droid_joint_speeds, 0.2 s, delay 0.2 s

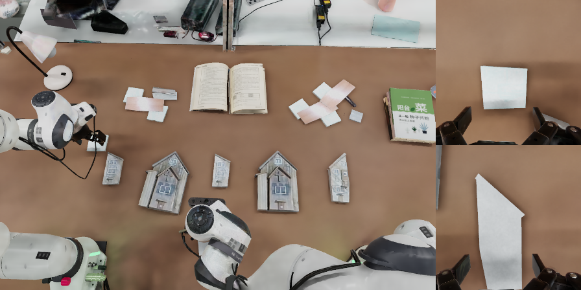R joints 114 32 -34 -116 29 140 62, 98 60 53, 0 -1 -100, 1 -100 1, 87. L joints -1 8 3 -149 2 157 2, 436 551 51, 0 0 -100, 0 -100 0, 87. Camera 1 4 1129, 38 2 -93, 3 -100 -1

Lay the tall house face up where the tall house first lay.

[-0.06, 0.11, 0.08, 0.02, 0.08, 0.08, -0.05, 0.00, 0.00, 0.00, 0.00, 0.00, 0.00, 0.00, 0.00, 0.00]
